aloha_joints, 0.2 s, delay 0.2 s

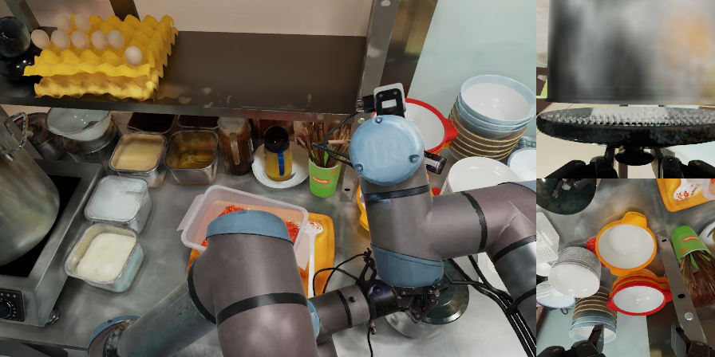R joints 102 -111 112 -128 -116 32, 452 -196 426, 62 -33 -71, 47 88 0, 70. L joints 13 -47 123 -252 -83 0, 312 -297 183, 34 -94 -5, 94 34 0, 38. Camera -16 7 957, 60 6 -80, 4 -100 -5
[0.232, -0.828, 2.142, -4.395, -1.451, 0.003, 0.44, 1.776, -1.934, 1.952, -2.235, -2.031, 0.553, 0.80]

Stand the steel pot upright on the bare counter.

[0.233, -0.812, 2.138, -4.408, -1.451, 0.003, 0.00, 1.776, -1.934, 1.952, -2.235, -2.031, 0.553, 0.80]
